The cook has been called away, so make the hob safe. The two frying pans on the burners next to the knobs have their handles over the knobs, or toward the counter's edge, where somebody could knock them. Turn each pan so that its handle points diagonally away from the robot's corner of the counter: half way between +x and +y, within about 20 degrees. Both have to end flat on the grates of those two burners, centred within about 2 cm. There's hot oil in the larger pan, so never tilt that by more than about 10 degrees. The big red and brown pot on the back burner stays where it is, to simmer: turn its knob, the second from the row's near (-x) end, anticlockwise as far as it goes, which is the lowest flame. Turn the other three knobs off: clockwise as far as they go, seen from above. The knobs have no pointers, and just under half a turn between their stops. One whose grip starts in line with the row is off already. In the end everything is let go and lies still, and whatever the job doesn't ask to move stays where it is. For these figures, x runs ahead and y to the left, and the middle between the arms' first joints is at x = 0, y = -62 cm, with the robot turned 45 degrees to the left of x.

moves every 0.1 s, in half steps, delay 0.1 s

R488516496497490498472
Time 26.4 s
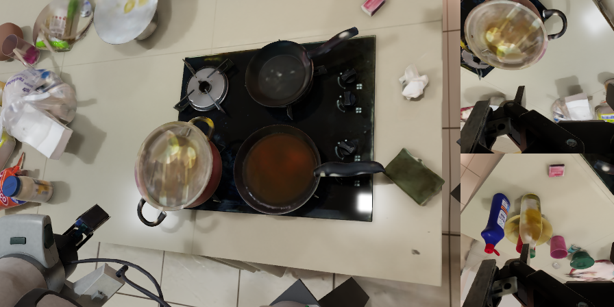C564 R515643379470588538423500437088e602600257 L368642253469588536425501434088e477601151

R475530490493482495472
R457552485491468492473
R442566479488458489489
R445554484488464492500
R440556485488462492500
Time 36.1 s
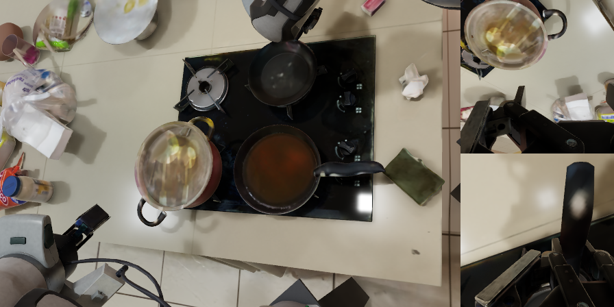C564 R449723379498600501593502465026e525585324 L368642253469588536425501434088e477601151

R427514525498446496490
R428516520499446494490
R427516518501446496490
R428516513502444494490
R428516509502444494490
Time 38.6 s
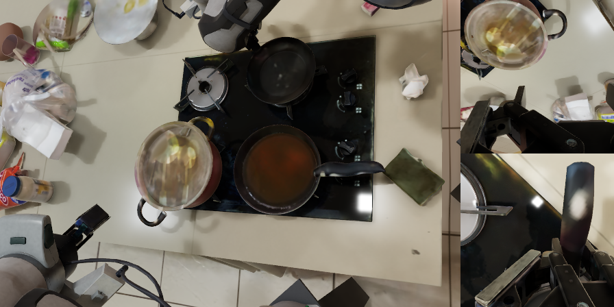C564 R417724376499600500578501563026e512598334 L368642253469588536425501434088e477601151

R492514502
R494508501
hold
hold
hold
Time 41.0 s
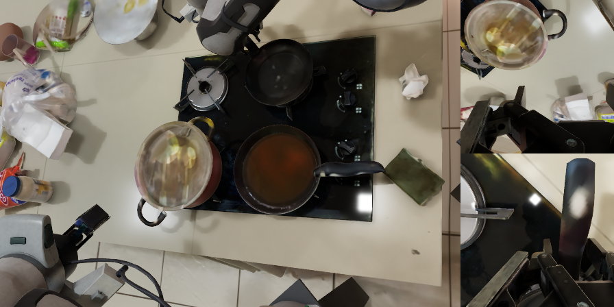C564 R417726375501600500578499563046e511600335 L368642253469588536425501434088e477601151

R497446505e524480504
R498418503499506502500e534470499
R502396501498512499500
R503414502498534499514
R503440502498554499514
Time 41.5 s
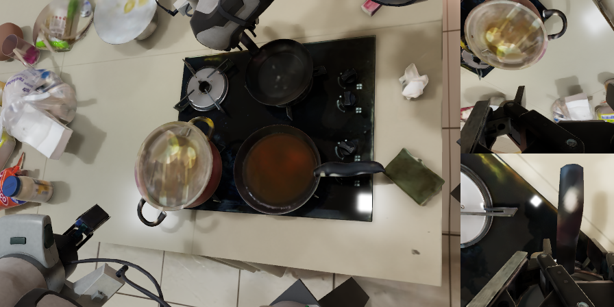C564 R416716376500600501582499557046e513597334 L368642253469588536425501434088e477601151

R500470500497584501513
R499492497496604499500
R499500494494618501500
R497498493494626501500
R508488474496598502500
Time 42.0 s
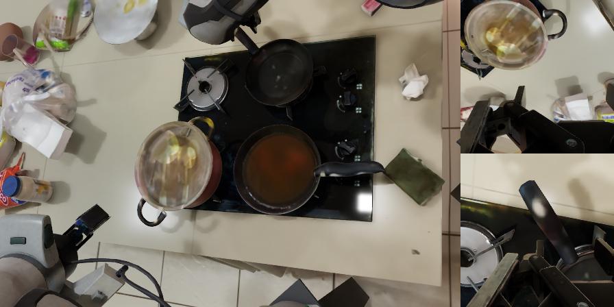C564 R417713377501600502600499496059e515594330 L368642253469588536425501434088e477601151

R519480455501570503500
R534468433502550501500
R547460421504542501500
R550458425504536501500
R554458425507536500500
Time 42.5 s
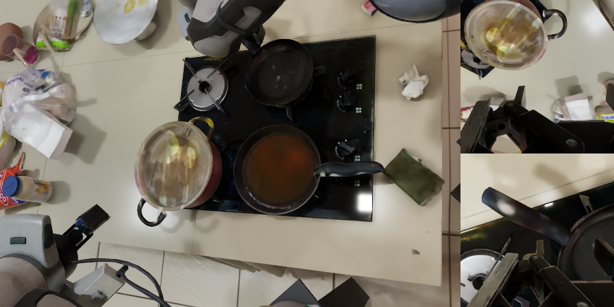C564 R422710366504600504591498459059e518590324 L368642253469588536425501434088e477601151

R556460429507536500500
R553464437510534500500
R554464435510534500500
R554464433509534497500
R550464438509532497500
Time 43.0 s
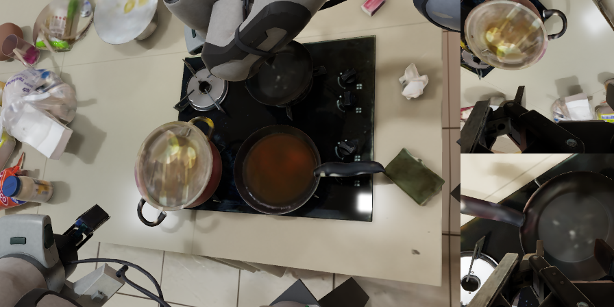C564 R432705353507599508579499438059e527582316 L368642253469588536425501434088e477601151

R553464434509532494500
R557464432507534493500
R554464435507532493500
R555468431507532493500
R557470428507534490500
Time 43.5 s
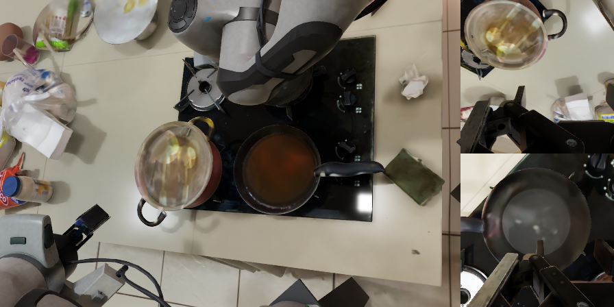C564 R442701340513599510563500422059e535578310 L368642253469588536425501434088e477601151

R552474432506532492500
R553478430506532492500
R553482427506534492500
R552484429504532491500
R553484423501534491500
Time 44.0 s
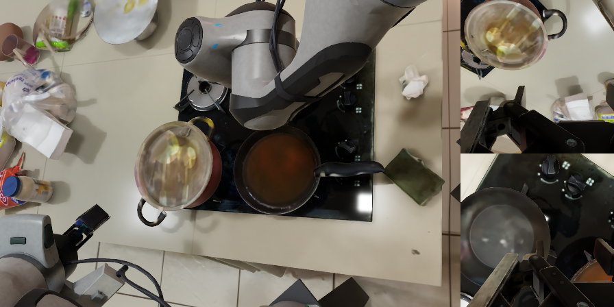C564 R452700327521597511544501410059e541576305 L368642253469588536425501434088e477601151

R554484418501534491500
R550484418498534492500
R550482413498534492500
R553482410497536491500
R549482415496534492500
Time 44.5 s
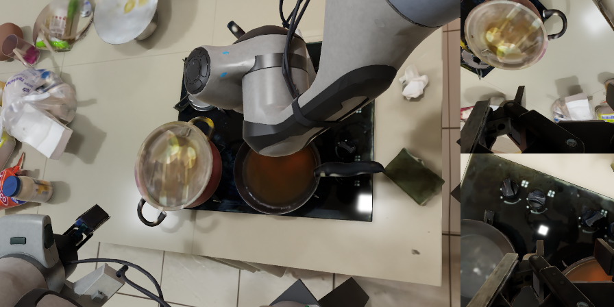C564 R462700314529595509524502403059e545575302 L368642253469588536425501434088e477601151

R550482413496536492500
R551484412496536492500
R550484413496534492500
R549486415495528494500
R545490421496522495500
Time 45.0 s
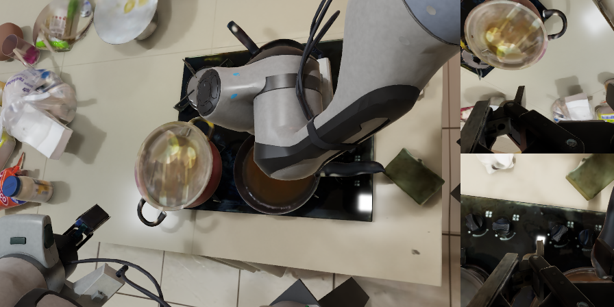C564 R472701301536593503502502400059e550574300 L368642253469588536425501434088e477601151

R539490430495516497500
R532490437495514497500
R524488444494510498500
R517486454493508500500
R513488460493506500500
